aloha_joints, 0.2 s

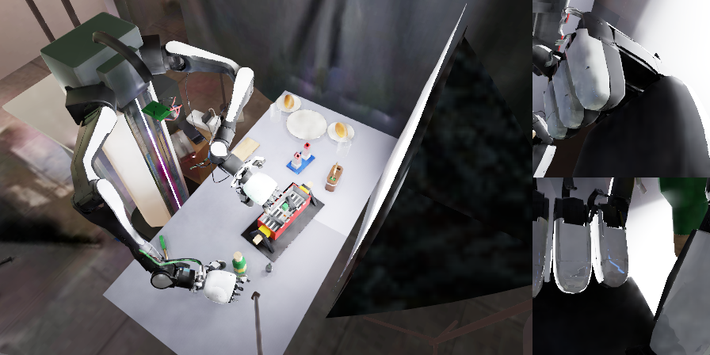R joints -58 -67 101 -11 44 4, 517 -285 45, -1 87 -50, -100 -1 1, 63, tips 31 113 74, 33 25 81, 22 74 4, 40 70 -7, 51 71 -24. L joints 12 -102 73 83 69 -22, 493 -70 132, 5 -48 -88, 100 -4 7, 45, tips 34 -104 84, 35 -32 87, 20 -70 21, 33 -71 6, 48 -69 -7. Camera 799 -554 1161, -28 49 -83, 87 50 0
[0.209, -1.781, 1.275, 1.441, 1.208, -0.387, 0.45, 0.034, -0.104, 0.084, 0.035, -0.032, 0.087, 0.020, -0.070, 0.021, 0.033, -0.071, 0.006, 0.048, -0.069, -0.007, -1.019, -1.168, 1.757, -0.185, 0.771, 0.065, 0.64, 0.031, 0.113, 0.074, 0.033, 0.025, 0.081, 0.022, 0.074, 0.004, 0.040, 0.070, -0.007, 0.051, 0.071, -0.024]

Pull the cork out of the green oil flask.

[0.204, -1.833, 1.349, 1.430, 1.150, -0.493, 0.52, 0.034, -0.103, 0.084, 0.035, -0.033, 0.086, 0.020, -0.070, 0.021, 0.033, -0.071, 0.006, 0.048, -0.069, -0.007, -1.019, -1.168, 1.757, -0.185, 0.771, 0.065, 0.71, 0.031, 0.113, 0.074, 0.033, 0.025, 0.080, 0.022, 0.074, 0.004, 0.040, 0.070, -0.007, 0.051, 0.071, -0.024]
